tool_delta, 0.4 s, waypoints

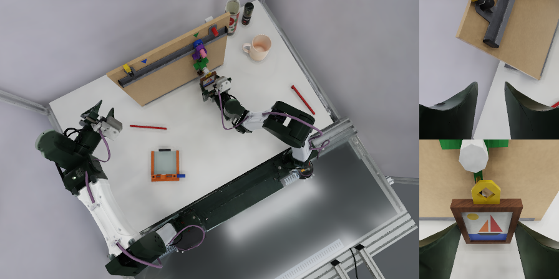R 2 866 356, -50 -1 87, 87 0 50, 72. L -321 650 183, 37 24 90, 61 67 -43, 36. Camera 958, 1 99 12, 100 -1 0

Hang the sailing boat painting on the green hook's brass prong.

R497493509510501501459 L500500500500500500499
